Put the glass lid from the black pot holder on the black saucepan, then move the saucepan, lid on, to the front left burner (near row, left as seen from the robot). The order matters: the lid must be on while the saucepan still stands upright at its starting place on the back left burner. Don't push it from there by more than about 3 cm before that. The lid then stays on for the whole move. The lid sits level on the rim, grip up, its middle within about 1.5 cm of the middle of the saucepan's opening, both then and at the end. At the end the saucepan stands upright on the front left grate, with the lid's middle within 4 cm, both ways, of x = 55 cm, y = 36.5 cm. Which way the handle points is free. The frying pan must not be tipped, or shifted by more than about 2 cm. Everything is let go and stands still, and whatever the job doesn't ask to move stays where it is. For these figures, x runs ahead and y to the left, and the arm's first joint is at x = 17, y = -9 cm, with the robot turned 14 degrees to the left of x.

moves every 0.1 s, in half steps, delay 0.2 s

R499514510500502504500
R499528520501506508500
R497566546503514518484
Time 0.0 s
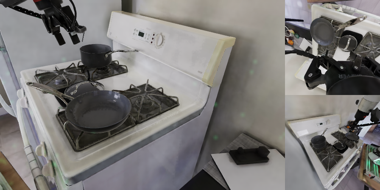C531 R442544398531595499425525561087e371459291

R495600573506520528483
R496626592506526536474
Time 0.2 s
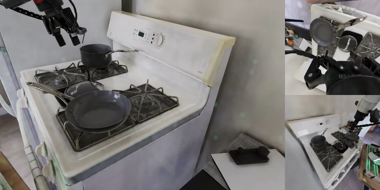C531 R441546399529596499425524561086e373459293

R497638604505530540485
R501626602505528538479
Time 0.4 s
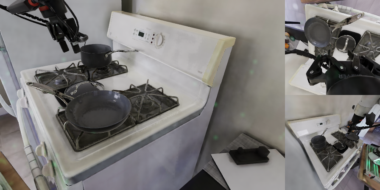C531 R440553403523597499426518565072e377457298

R501610598504526534487
R503578578504520526491
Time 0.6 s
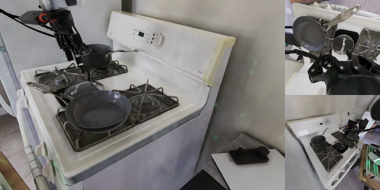C531 R440564408514599499429511570059e384455307

R502550562503516518500
R503522542503512510500
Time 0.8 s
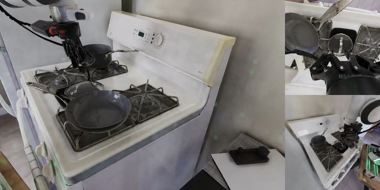C531 R440571413508600499431506573049e390454315

R502504530502508506500
R501494520502506504500
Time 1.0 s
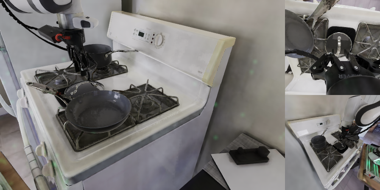C531 R440577417502600499434502575046e396454322

R501490516502506502500
R501490512
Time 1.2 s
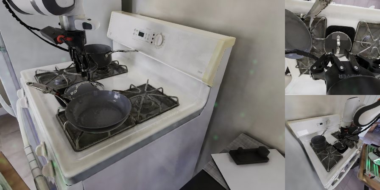C531 R440578419501600499435501576047e398455323

R501492512
R501494508
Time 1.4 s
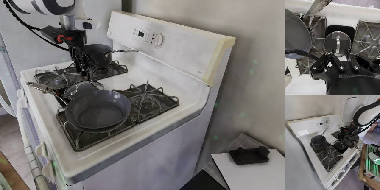C531 R440578419501600500435501576047e398455323

R500498506
R500500502
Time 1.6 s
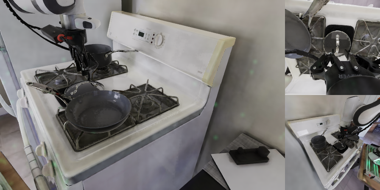C531 R440577420501600500436500577047e398455324

hold
hold
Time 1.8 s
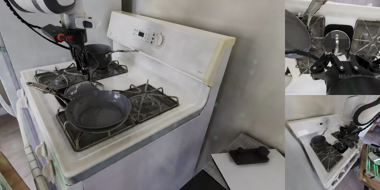C531 R440577421500600501436500577047e398455324

hold
R498498496
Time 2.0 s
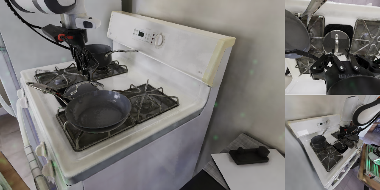C531 R440577421500600501437500577047e398455324

hold
hold
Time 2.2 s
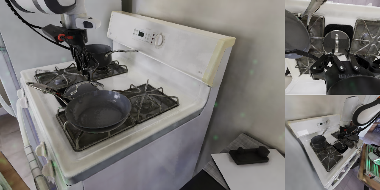C531 R440577421500600500437500577047e398455324

hold
hold
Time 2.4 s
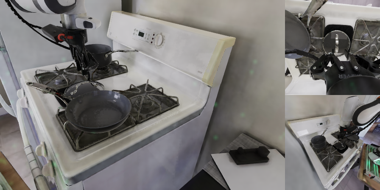C531 R440577421500600500437500577047e398455324

R500512498
R500526498
R500552498
R502576498
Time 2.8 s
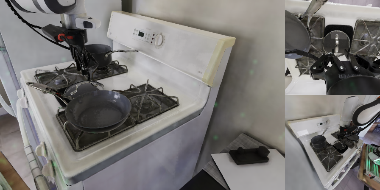C531 R440578421500600500437500577047e398455324

R504586500502498498495
R506584500502496498495
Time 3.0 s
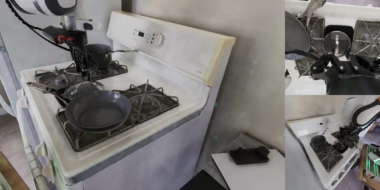C531 R439580421499600499437500578047e400455326

R506564500502496496500
R506546500504496494500
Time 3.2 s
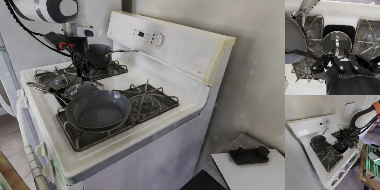C531 R439586420498600499437499578043e402456328

R508528499504498494460
R508516499504498494460
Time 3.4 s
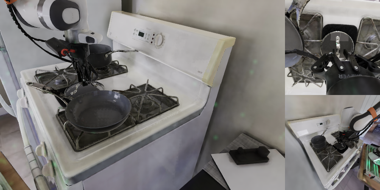C531 R439590421497600499437499577042e404457331

R508510497504498494461
R508508497504498494472
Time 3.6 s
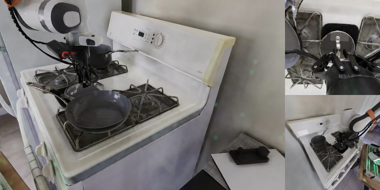C531 R439592421497600499437499577038e405457332

R506508498504498494482
R506508498504496494484
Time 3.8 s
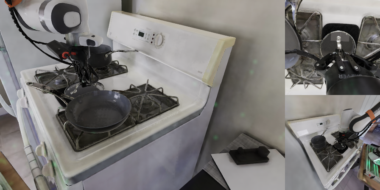C531 R439592421497600499437499578017e405457332

R504508498504498494484
R504508496502498496484
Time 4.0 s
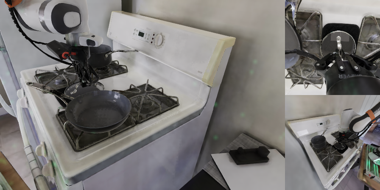C531 R439592421497600499437499577016e405457332

R502492494500502498490
R502476494500506498490
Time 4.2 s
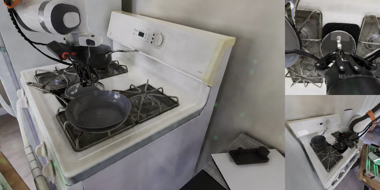C531 R440592421499600500436499577016e405457332

R502430494500518498490
R502386494500526498490
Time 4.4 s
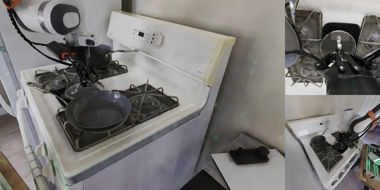C531 R440592421499600501436499577016e405457332

R500338496498534500490
R496306500500540500490
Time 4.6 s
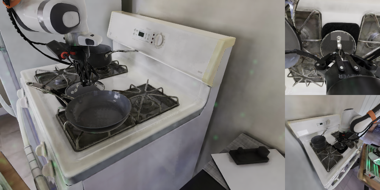C531 R440592421499600501438499579016e405457332

R494302530500546502490
R490316555502552502490
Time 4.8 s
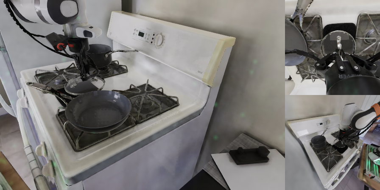C531 R441585421501600500444500583016e402456328

R487362599500558506490
R487404635501562508490
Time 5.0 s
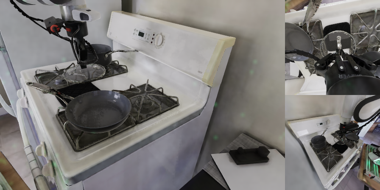C531 R441571422502600500454501589016e397454322

R491446663499562508490
R500474678497560508490
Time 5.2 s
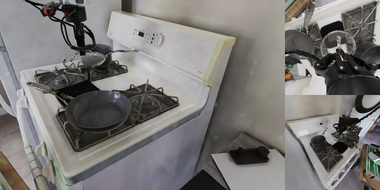C531 R441558429504600502471499596016e395454322

R505490688495558510490
R505494692495558510490
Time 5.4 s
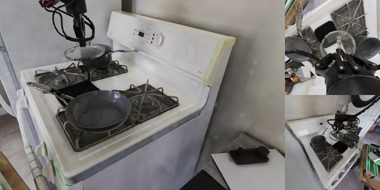C531 R440554436504600503483498599016e398455325

R503492692495556510490
R501490688497554508490
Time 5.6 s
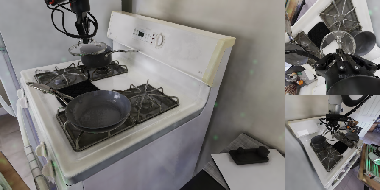C531 R440554448504600503498497600016e405458334

R501488666496548506490
R502486644496542506490
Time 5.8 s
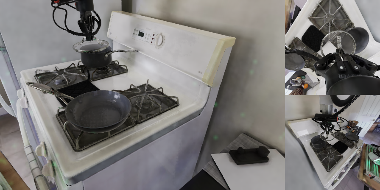C531 R440554461503600502513497599016e412463345

R501484606494530504490
R501482578494522504490
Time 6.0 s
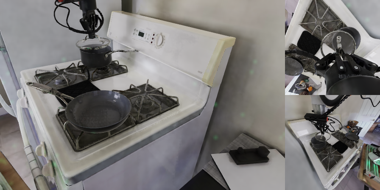C531 R440555476502600502529497596016e416472357

R499480548496512502490
R498478528496506502490
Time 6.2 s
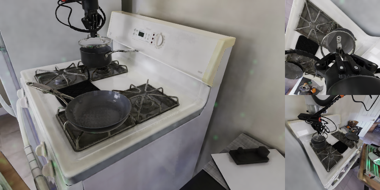C531 R440555482501600502535498594016e418477363

R497476514
R494474506
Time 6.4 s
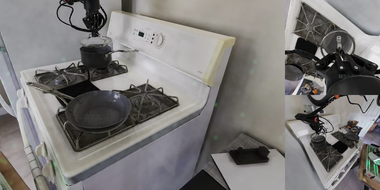C531 R441556487501600502539498592016e419482367

R492476505
R492478503
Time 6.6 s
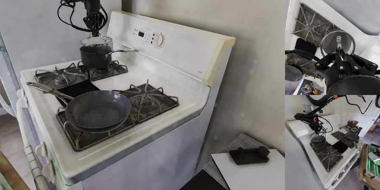C531 R441556488500600502540498592016e419483369

R492480503
R496486504
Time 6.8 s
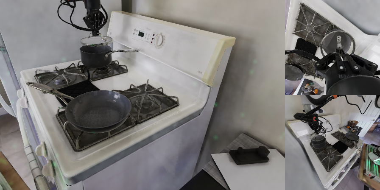C531 R441555488500600501540499592016e419484369

R498490502
R500496502
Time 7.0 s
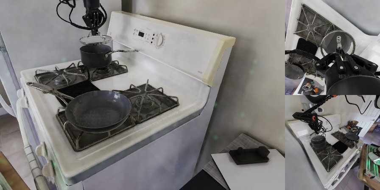C531 R440554488501600500540500592016e418484370

hold
hold
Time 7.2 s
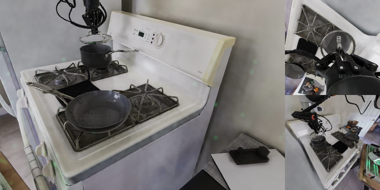C531 R440553488501600500540500592016e418484370

hold
hold
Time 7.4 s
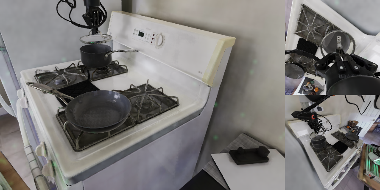C531 R441553488501600500540500592016e418485370

hold
hold
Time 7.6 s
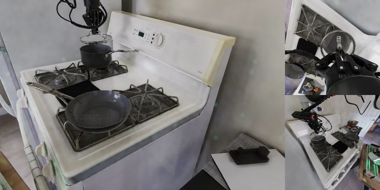C531 R441553488501600500540500592016e418485371

hold
hold
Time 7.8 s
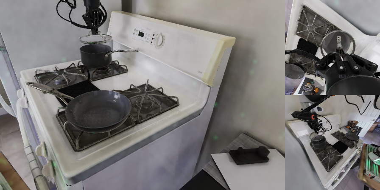C531 R440553488500600500540500592016e418485371

hold
R500512498
R500526498
R498544500500500502490
R496560502
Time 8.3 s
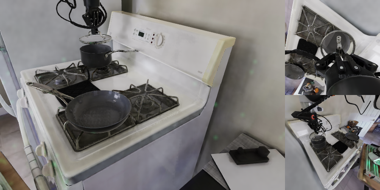C531 R440553488500600500540500592016e418485371

R496562504502500504490
R496556504
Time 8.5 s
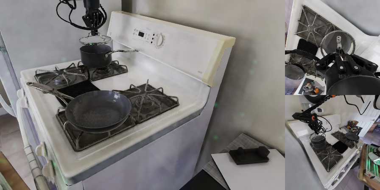C531 R440556488499600499540501592016e418485371

R498540502
R500528502
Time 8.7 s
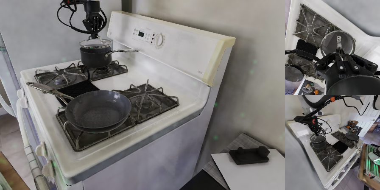C531 R439560489499600499540502592016e418486371

R500516500
R500508500
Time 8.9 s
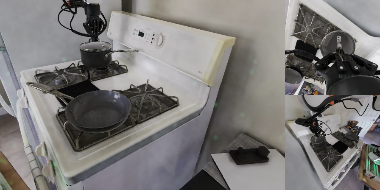C531 R439563489498600498540502592016e419487372

R500508500
R500508500
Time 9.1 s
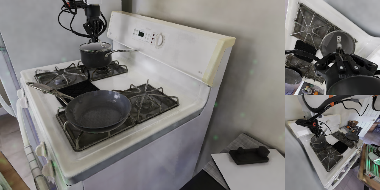C531 R439564489498600499540502592016e419487372

R500508500
R500508500
R500506498
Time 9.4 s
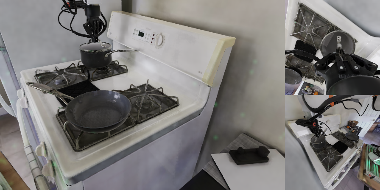C531 R439564489498600499540502592016e419487372

R498506496
R496504496
